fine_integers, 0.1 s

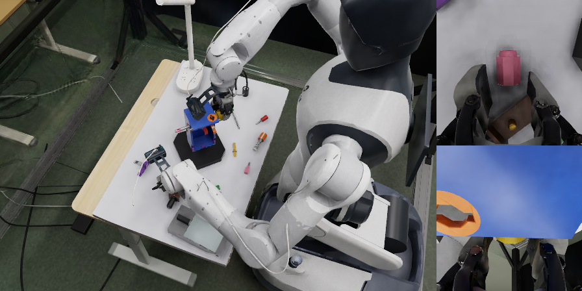R 369 10 231, 1 1 -100, 70 -71 0, 40. L 503 207 18, 40 -30 -87, -60 -80 0, 42. Camera 110 743 1244, 19 -51 -84, -94 -35 0
36907,987,23108,-29035,-11885,-163,4003,50295,20677,1846,27378,-9188,7298,4163

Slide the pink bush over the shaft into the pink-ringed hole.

36905,981,23119,-29041,-11887,-176,3558,50371,20742,1817,27382,-9175,7333,0
